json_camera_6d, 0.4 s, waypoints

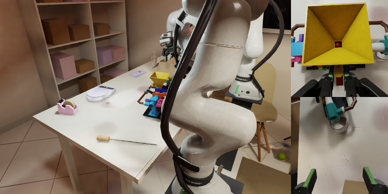R 198 -277 1421, -3 100 -6, -80 1 60, 86. L 150 -86 1121, -55 61 57, 36 -45 82, 16. Camera 642, -1 -88 -48
{"right": {"position": [0.198, -0.277, 1.421], "rotation": [-0.595, -0.067, -0.801, -0.803, 0.013, 0.596], "gripper": 0.086}, "left": {"position": [0.150, -0.086, 1.121], "rotation": [-0.758, -0.652, -0.026, 0.357, -0.446, 0.821], "gripper": 0.016}}

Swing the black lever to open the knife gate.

{"right": {"position": [0.199, -0.277, 1.420], "rotation": [-0.592, -0.061, -0.804, -0.806, 0.016, 0.592], "gripper": 0.086}, "left": {"position": [0.166, -0.082, 1.117], "rotation": [-0.708, -0.701, -0.084, 0.352, -0.453, 0.819], "gripper": 0.000}}
